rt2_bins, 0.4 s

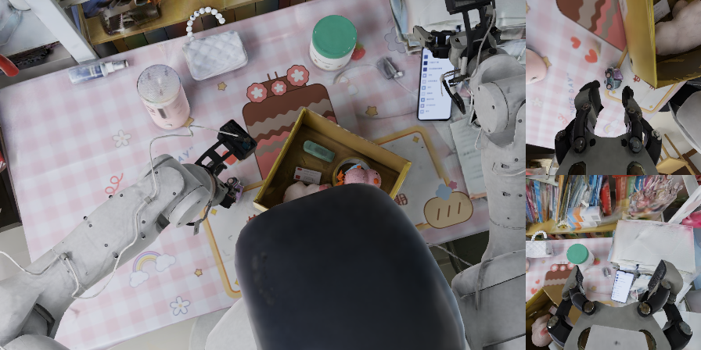R 456 -424 255, 82 -6 -57, -8 -100 -1, 120. L 336 47 104, 8 -33 -94, -90 -44 7, 36. Camera 135 40 1337, 15 -6 -99, -34 -94 0

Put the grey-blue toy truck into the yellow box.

0 128 128 128 128 128 128 0 128 127 125 128 128 127 115
